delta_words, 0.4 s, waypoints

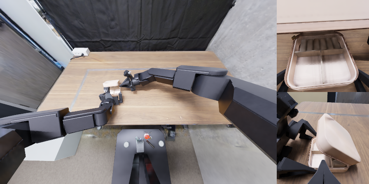R -119 442 301, -93 34 -12, -12 1 99, 0. L -182 496 274, -2 44 90, 100 -1 2, 98. Base. Camera 508, 0 87 50, 100 0 0

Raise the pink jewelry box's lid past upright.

R down 5 near 3 tipaway 0 L left 4 down 6 near 8 tipnear 1 close 11
